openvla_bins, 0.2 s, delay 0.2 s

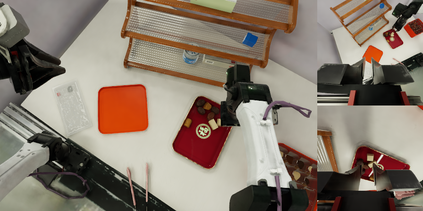R 239 43 717, 35 28 90, -8 96 -27, 31. L -214 -85 427, 72 -34 60, 56 79 -23, 20. Camera 762, 1 -27 -96

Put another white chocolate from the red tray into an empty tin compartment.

128 128 128 128 128 128 91 128 128 128 128 128 128 58
